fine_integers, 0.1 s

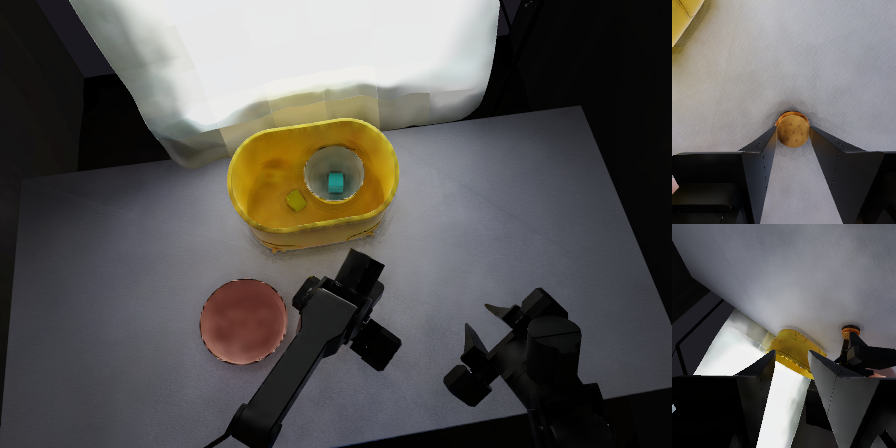R 330 -217 188, 75 15 -64, -51 74 -43, 37. L 381 -35 34, 16 -18 -97, -70 -71 1, 35. Camera 149 20 996, 41 -5 -91, -12 -99 0
33035,-21747,18766,-8742,21025,-2054,3690,38140,-3479,3444,27910,-11449,3370,3473

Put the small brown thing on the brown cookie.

33038,-21745,18769,-8742,21023,-2054,3686,38173,-3506,3244,27877,-11520,3319,3115
